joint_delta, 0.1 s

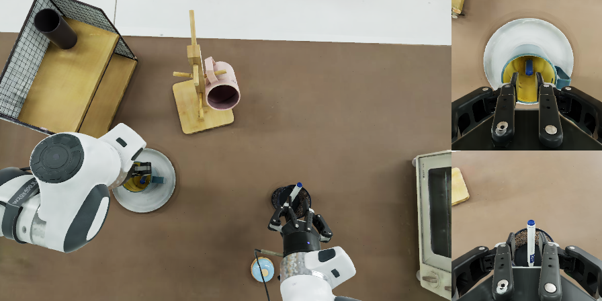R joints -8 -26 43 -152 -36 159 80, 452 -151 159, 66 -12 -74, -21 -98 -2, 36. L joints 8 1 -25 -123 1 123 -21, 520 258 128, 0 2 -100, 10 -99 -2, 24. Camera 483 30 864, 13 -1 -99, 2 -100 1

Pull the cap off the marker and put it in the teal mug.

R627422411482598413409499 L505442520501462446551501
